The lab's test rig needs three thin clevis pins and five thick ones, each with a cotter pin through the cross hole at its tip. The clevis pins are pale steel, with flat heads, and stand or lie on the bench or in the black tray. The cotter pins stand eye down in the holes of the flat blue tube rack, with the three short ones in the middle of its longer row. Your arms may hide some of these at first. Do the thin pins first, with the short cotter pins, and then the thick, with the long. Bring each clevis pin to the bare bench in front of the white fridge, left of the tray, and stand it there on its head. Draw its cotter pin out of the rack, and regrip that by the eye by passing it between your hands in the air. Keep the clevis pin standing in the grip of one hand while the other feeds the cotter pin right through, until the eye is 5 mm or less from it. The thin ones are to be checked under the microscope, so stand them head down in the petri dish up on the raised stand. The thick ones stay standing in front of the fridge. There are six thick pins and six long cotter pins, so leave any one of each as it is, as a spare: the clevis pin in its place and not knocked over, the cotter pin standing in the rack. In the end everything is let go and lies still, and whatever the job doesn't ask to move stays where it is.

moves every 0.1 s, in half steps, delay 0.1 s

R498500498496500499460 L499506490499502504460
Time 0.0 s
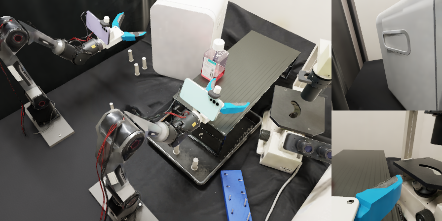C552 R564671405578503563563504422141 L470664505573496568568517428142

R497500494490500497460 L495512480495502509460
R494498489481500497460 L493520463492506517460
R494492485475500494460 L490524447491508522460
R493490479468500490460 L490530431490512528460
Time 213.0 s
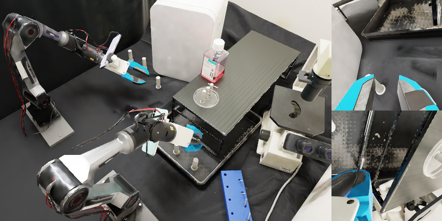C552 R532698370555573541532436570002 L482702452588545483463542417030

R458502544521496507498 L497478468519516489500
R453500549523494507498 L495478464521518489500
R438500560530492510498 L492474461524520486500
R435498564532492512498 L494474458526522486500
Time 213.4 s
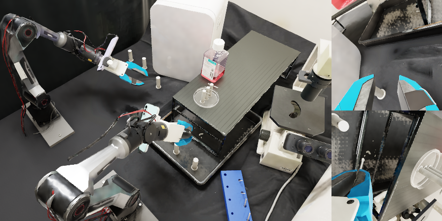C552 R524698378551569552532429563002 L481700448588543481458552425030

R435496564530490512498 L492474457528522486500
R435496564528490512498 L492474457528522486500
R435494564528488514498 L491474455528522486500
R435494566529488516498 L491474455528524484500
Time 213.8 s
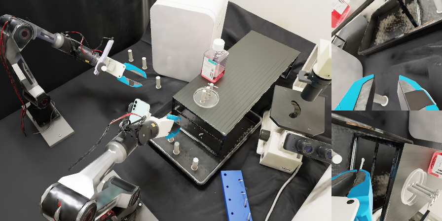C552 R513697389543562565534422552002 L480697443588541478455565439030

R436494564528486514498 L492476457526522484500
R435496564529486518498 L492476457526522484500
R431500565527484518498 L492474457528522484500
R440502557523484517498 L493476463524518484500
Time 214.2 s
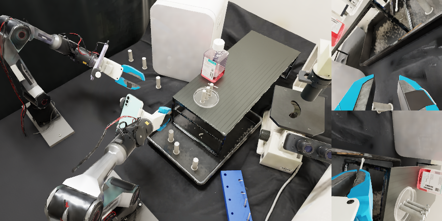C552 R504695399533554578537417542002 L478695438588539474453575454030

R443498555525482519498 L493476463522518485500
R443496555527478520498 L493478463522518487500
R446496548527472522498 L495476466520516487500
R451498539524470525498 L496478470516514488500
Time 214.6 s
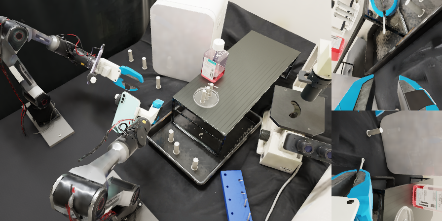C552 R497693409522543588540414532002 L477693434588537472455583467030

R450502533518466530498 L497484476511510490500
R454504533513466536498 L497486480505508493500
R456506531509466537498 L500486484503506493500
R460502532507468537498 L500486486501504496500
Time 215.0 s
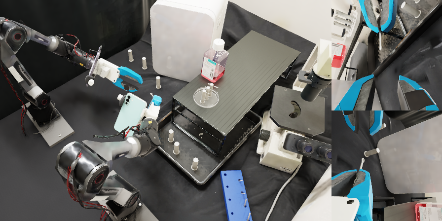C552 R491694415500537593548419532002 L477693432588537471456585472030

R468502529507474531498 L500486486501504496500
R473506524504480526498 L500488488
R479506519503484520498 L501492490
R484506516500490516498 L501494492
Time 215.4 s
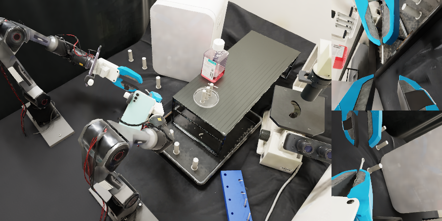C552 R488694420484533593555424536002 L477691431589536470456586472030

R486508514500492512498 L499496496
R488510514499494510498
R486510514501494510498
R485508510501496508498
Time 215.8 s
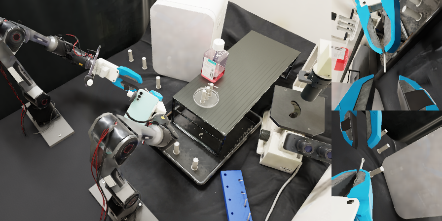C552 R487696422480533592556427538002 L477691431589535470457586473030

R489502506503496506498
R492498503
R494498503
R492498503
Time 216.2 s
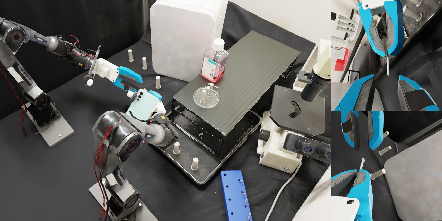C552 R486696423479532592556427539002 L477691431589535470457586473030

R494498503
R496498503
hold
hold
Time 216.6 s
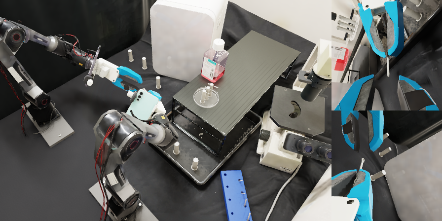C552 R486696423478532592557428539002 L477691431589535470457586473030

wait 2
L508504497
L513508494
L517510493
L514512502
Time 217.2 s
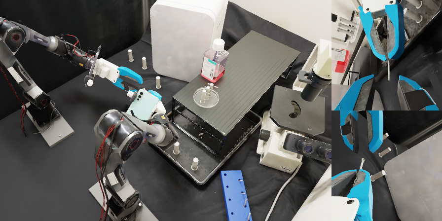C552 R486696423478531592557428538002 L478690429589534469458586473030

L513516504
L515518506
L519520503
L517520506
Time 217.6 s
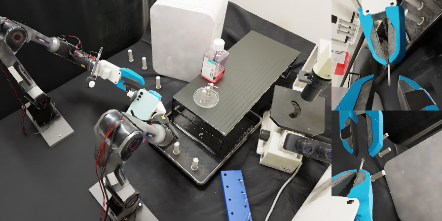C552 R486696423478531592557428538002 L480691428589534468457586473030

L513516508
L508512511
L505510509
L505510509
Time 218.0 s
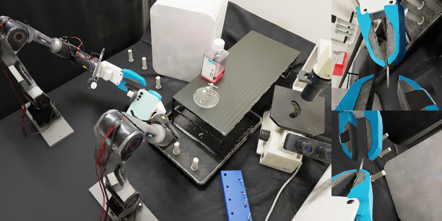C552 R486696423478531592557428538002 L481692428589534469457586473030

L505510509
L503508510
L503504508
L503500504
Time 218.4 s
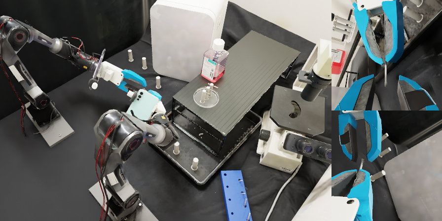C552 R486696423478531592557428538002 L481693429589535470456586473030

hold
hold
hold
hold
L500500500500500500469
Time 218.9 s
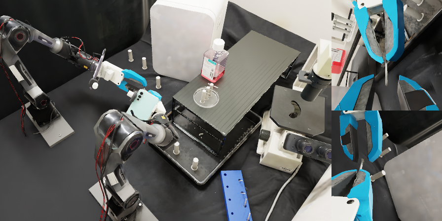C552 R486696423478531592557428538002 L481693429589535470457586473030

L500500500500500500469
L500500500500500500484
hold
hold
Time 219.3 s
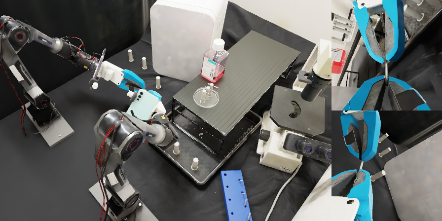C552 R486696423478531592558428538002 L481693429589535470457586473003

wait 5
R500500500500502500532
R500500500500500500532
R500502498498500500522
R500502498498500500505
hold
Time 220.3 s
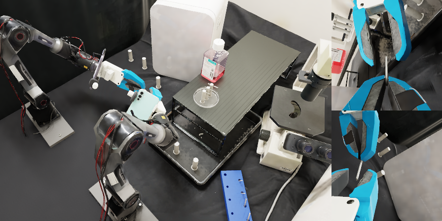C552 R486696423478531593558428538033 L481693429589535470457586473002

hold
hold
R504500485
R508496473498502502500
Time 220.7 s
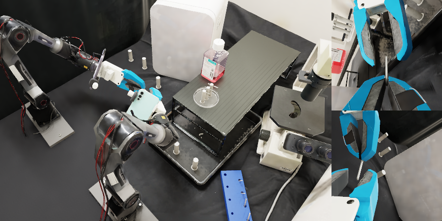C552 R486696423478532592558428539033 L481693429589535470457586473002

R510506474495508511500 L499502504496498501498
R509518480495512519500 L499504506492494503498
R507540503490516526500 L496506515485490506498
R509554523486522530500 L495508521479486507498
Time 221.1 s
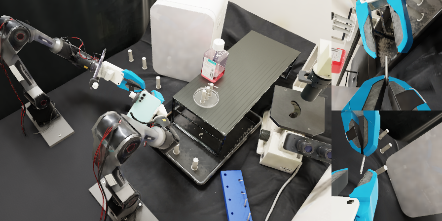C552 R488698420480533592564433538033 L481694429589535470456585470002

R515564544485526533500 L492510525475482508498
R518568556482528531500 L492512527471480510498
R520558556485526524500 L492514525473482510498
R523548563487526522500 L490516526471482510498
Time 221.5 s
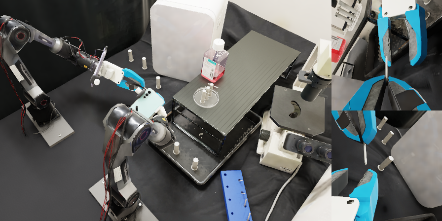C552 R489709427487539591578448534033 L481694433590536474456579457002

R522544572489526522500 L488516528471480508498
R521542574489524522500 L490516526471480508498
R521534572492528529500 L488518530465478509498
R518526570495530535500 L487520534461476512498
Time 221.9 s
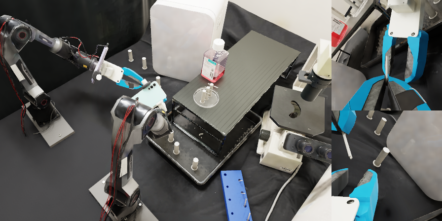C552 R491716439493544590587459527033 L480697438591536477458570442002

R515512560498528541500 L485522538457472510498
R513502549502526544500 L487522538457472510498
R509496537504522544500 L488524540457472510498
R507492531506520544500 L488524540455472511498
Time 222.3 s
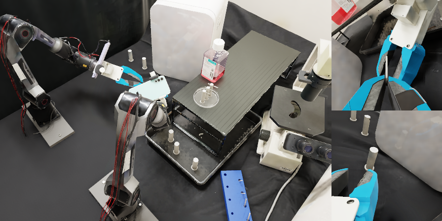C552 R492717448497543590597479513033 L478700444591537483464553423002

R505494532507516537500 L486524542455470509498
R501498534509514533500 L488524542456470506498
R501510532507508523500 L490524544456470506498
R500518530507506517500 L490526542456472506498
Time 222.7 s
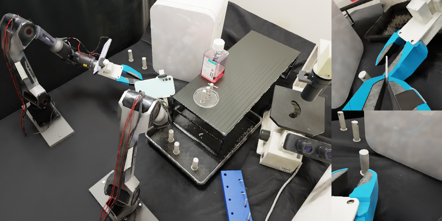C552 R493718452497541591600495505033 L477703450592537488474535410002

R499512522503504510500 L490526540458474506498
R500504512503502506500 L491524538462476505498
R499496506 L496514529474482502498
R501496504 L498512525478484501498
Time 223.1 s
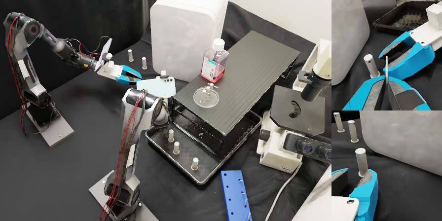C552 R492720455497540592600499504033 L476708456592538493487512402002

R501496504 L499512522482486501498
R501496504 L499512522484488500498
R500496502 L499508518488490500498
L500508516490492499498
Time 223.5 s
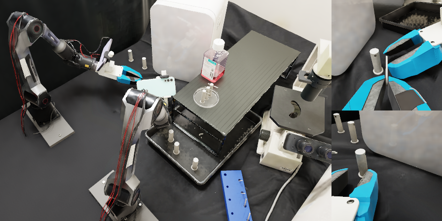C552 R492720455497539592600500504033 L476710458592539495492505400002

L502508514490494499498
L504510514490494499498
L504508512492494499498
L503502508494496499498
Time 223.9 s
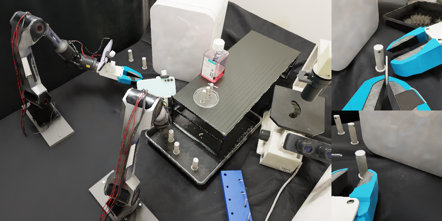C552 R492719455497538592600500503033 L476713460592539496495502400002

L501498504
L501496504
hold
hold
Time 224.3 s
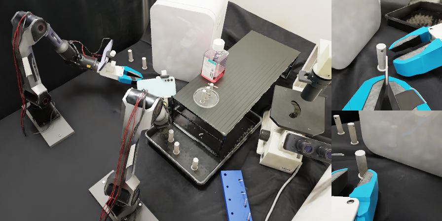C552 R492719455497538592600500503033 L476713461592539496496501400002

hold
hold
hold
hold
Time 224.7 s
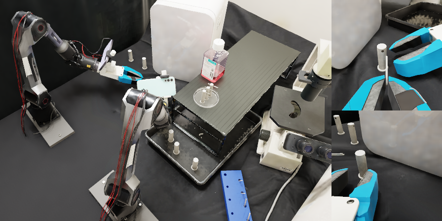C552 R492719455497538592600500503033 L476713461592539496496500400002

R499504510
R499508518
R500510526
R500508526
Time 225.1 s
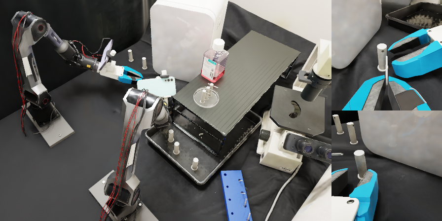C552 R492720457496538592600501503033 L476713461592539496496500400002

R499510522
R501510520
R502508512
R502508512
